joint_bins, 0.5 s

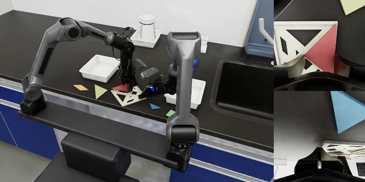R joints 23 117 -38 -51 -39 16, 319 -63 23, 37 67 -65, -88 48 0, 0. L joints -41 126 -87 2 58 -3, 315 36 31, 0 1 -100, 62 78 1, 59. Camera -515 -365 730, 72 30 -62, 39 -92 0

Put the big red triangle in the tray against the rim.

128 128 128 128 128 128 0 127 133 126 128 125 129 163
